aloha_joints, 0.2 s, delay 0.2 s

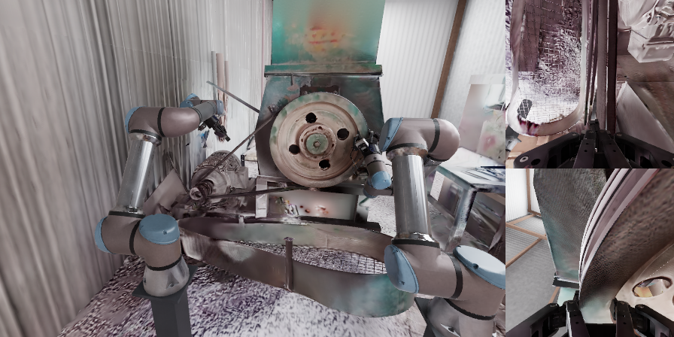R joints 88 -49 98 -265 -80 -13, 697 -289 931, 80 15 58, 2 96 -28, 44. L joints 93 -53 50 -89 -132 93, 753 438 848, 6 -68 -74, 100 1 7, 0. Camera -612 29 1160, 93 18 -33, 19 -98 0
[1.618, -0.933, 0.876, -1.555, -2.310, 1.631, 0.00, 1.542, -0.847, 1.711, -4.617, -1.399, -0.222, 0.50]

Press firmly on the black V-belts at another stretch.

[1.618, -0.933, 0.875, -1.556, -2.310, 1.631, 0.00, 1.656, -0.683, 1.701, -4.728, -1.730, 0.021, 0.05]
